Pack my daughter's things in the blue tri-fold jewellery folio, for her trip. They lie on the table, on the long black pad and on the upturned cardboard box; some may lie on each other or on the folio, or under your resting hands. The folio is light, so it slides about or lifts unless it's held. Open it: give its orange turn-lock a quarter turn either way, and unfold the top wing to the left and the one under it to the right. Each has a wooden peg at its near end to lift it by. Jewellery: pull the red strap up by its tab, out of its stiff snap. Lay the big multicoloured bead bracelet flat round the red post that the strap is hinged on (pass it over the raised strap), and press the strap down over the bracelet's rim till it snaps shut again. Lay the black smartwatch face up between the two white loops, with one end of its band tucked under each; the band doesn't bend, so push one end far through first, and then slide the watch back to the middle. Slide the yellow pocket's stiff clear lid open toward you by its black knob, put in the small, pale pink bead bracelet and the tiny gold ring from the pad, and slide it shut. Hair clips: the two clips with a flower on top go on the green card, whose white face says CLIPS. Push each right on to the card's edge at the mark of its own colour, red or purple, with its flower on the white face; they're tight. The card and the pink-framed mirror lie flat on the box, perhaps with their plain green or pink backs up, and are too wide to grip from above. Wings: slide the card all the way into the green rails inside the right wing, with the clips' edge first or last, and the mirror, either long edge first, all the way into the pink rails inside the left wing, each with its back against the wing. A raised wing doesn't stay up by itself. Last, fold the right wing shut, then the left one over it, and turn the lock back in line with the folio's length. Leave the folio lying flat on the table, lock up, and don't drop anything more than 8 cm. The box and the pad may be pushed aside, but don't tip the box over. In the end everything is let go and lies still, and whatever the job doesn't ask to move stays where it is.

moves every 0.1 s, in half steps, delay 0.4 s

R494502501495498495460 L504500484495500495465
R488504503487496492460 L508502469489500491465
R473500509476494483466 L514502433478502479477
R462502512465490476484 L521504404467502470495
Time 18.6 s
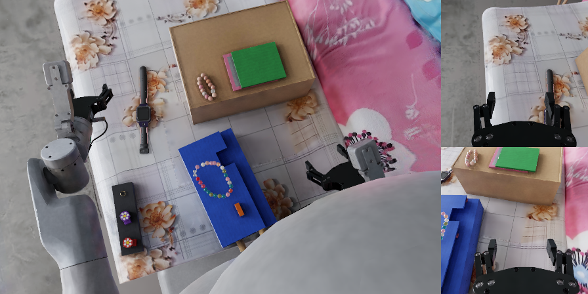C575 R553710304461557573588501547070e610642192 L425715344488559580599498516070e454675214

R453492523465488476494 L519500391465502470500
R452490529463488475500 L525500388466502468500
R450486534470488478500 L528502384465502470500
R469490527482490482500e592508724 L519510408470504482500e372444439
R475510507465488470500e553504748 L532514379463506475500e373432433
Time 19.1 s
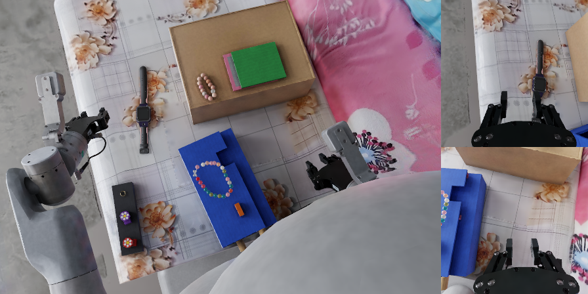C575 R549714302469579553586499551025e610651201 L430717327502575566597483516036e451674210

R458520495456492463500e547456834 L547516355459506473500e390426427
R443526491453492456500e518394909 L559516340455506471500e413428421
R436542478453502450500e467360921 L572514335459506471500e439436418
R457562475457516439500e410346886 L577512340463506475500e457440418
R474578481469530434500e362350822 L571514359470506482500
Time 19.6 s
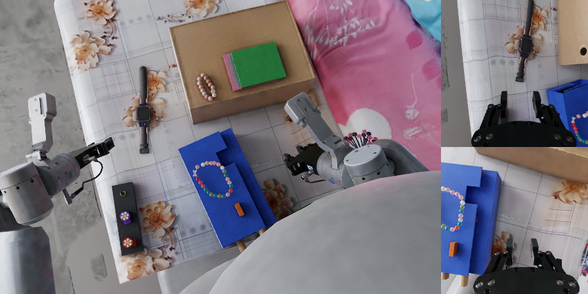C575 R535712306470588536583505556025e613662234 L436716310519584551592466521036e433667199

R473580493483540438500e324370745 L571510379478504483500
R482582514498534449500e342406659 L568508387480502484500e468434446
R485574528510520469500e384448579 L568508387478502483500e459424455
R485544522509502491500 L557510396479504488500
R494532501 L550506413483502488500
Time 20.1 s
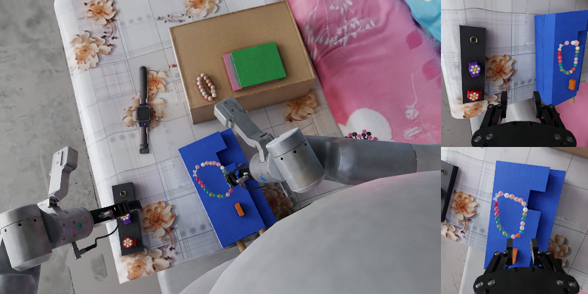C575 R505719294478597511585514550025e602654285 L456718272542588524583453529036e421652180

R500518500 L535502444489502491500e481462488
R500506496e488482515 L520502464493502495500e474464501
Re488480517 L507504479
R497496506 L505502493
hold
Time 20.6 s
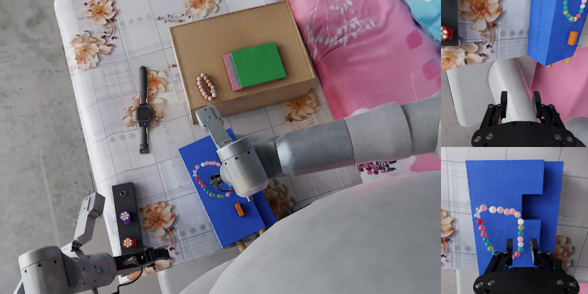C575 R503730298492598516590500543025e585645300 L469719252552585512577448535036e417641171

hold
hold
hold
hold
hold
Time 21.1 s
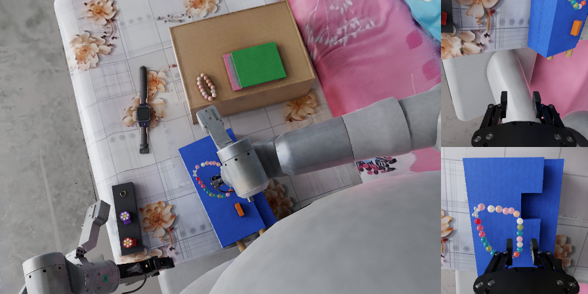C575 R504731297492598516590500543025e584643302 L471719248553584509577448536036e414637172

R500520498
R500540496
R505540495
R504526496e486498502
R502516500500500498494e485490508
R501510506502500498494
R502508504500500498489
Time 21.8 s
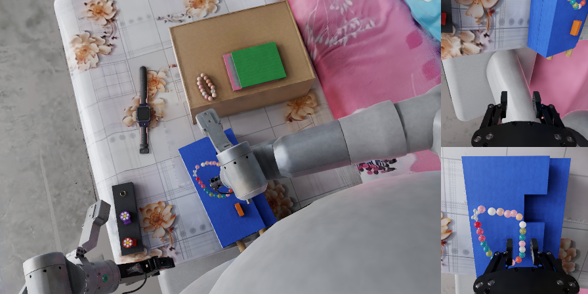C575 R503736297492598516590501543025e582644301 L471719249553584509577448536036e414637172

R504508500500500498490
R502506500500500500491
R502506498500500500493
R504504498500500500495
R504504498500500498495
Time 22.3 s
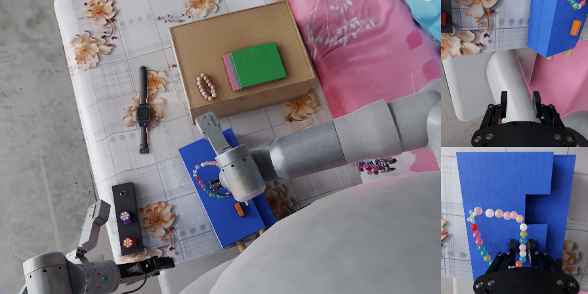C575 R503738297493598516590500543015e581644302 L471719249553584509577448536036e414637172

R504504498500500498495
R504504498500500500495
R504486498498500500504
R504468498
R526456517
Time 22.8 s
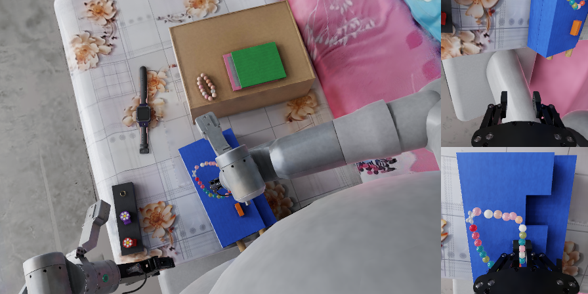C575 R503738297492598516590500544008e581643302 L471719249553584509577448536036e414637172

R553456530
R591480549
R612500559
R627510563
R626510561
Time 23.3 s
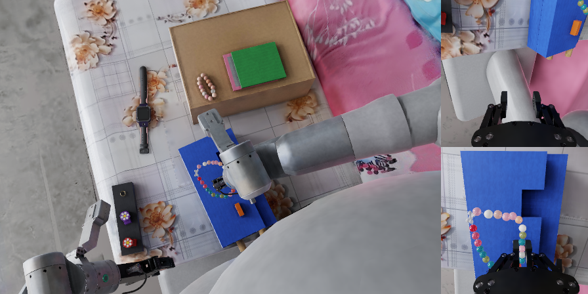C575 R508731298492599515590500544008e588639303 L471719249553584509577448536036e414637172

R626510561
R626508559
R628508559
R628512559502504496500e570474452
R603538548502504496500e542498465
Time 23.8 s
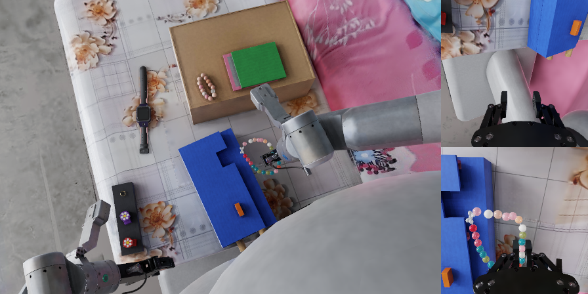C575 R536732312491598515589501545008e611630300 L471719249553584509577448536036e414637172

R577564531
R543592511
R518614502
R503584490
R505544491e487530494
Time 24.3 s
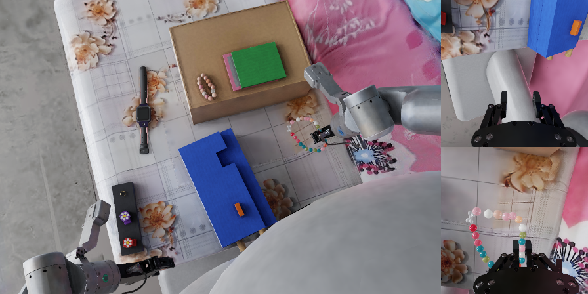C575 R562740325492598516590500544008e623625292 L471719249553584509577448536036e414637172

R504516498e499516492
R502506496
hold
hold
hold
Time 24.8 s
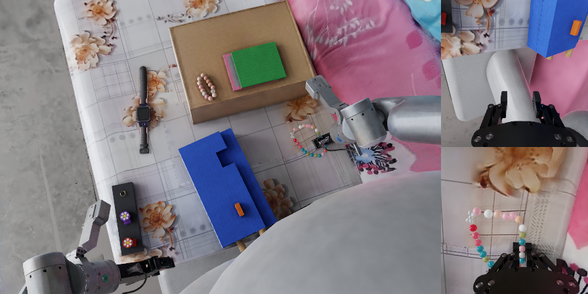C575 R564756326493598516590499543008e619633293 L471719249553584509577448536036e414637172

R502500500500502500514
R502500500500502500510
R502500500500500500506
hold
hold
hold
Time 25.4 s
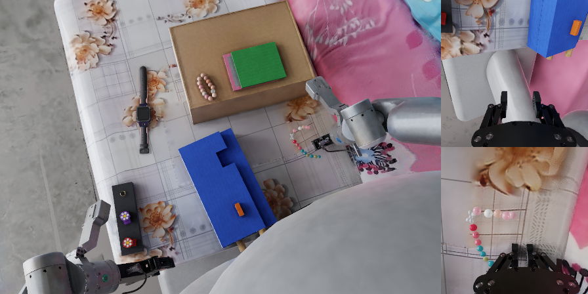C575 R564756325493598516590500543014e619633292 L471719249553584509577448536036e414637172

R502484500
R502466500
R481440494502486502533
R460422483504472504533
R443418473503458508522
R434420466503450510506
R430424462503448510500
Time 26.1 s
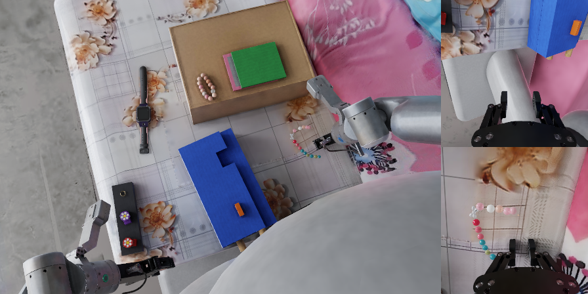C575 R563750324492598515588500547028e621630292 L471719249553584509577448536036e414637172

R430428462505448509500e508486499
R436440458505448509500e504492498
R437452450503450510500
R446466447503450508500
R444476443503448508500
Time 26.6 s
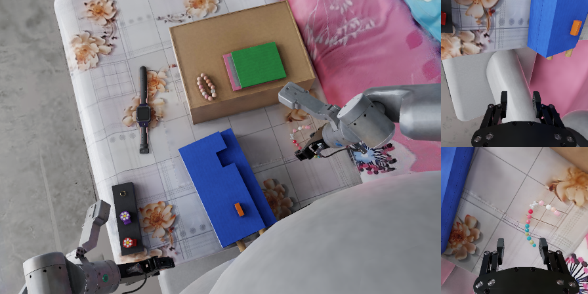C575 R546730315478597511558503581049e624623293 L471719249553584509577448536036e414637172

R447484439501446508500
R449486440503446510500
R449488440503448510500e473504521
R449490438503448508500e465506524
R447490437503448508500
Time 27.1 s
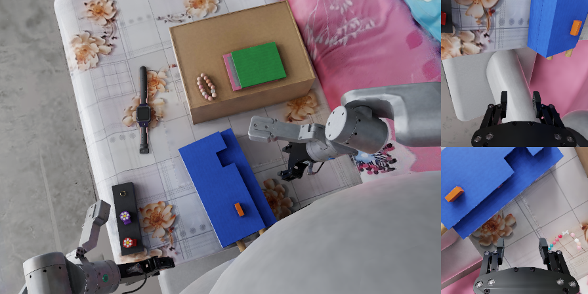C575 R533723302468595502518504598049e622621295 L471719249553584509577448536036e414637172

R449490438503448508500
R457512457501466506500
R465536472500482504500
R478540481500492500500
R487532486e482530498
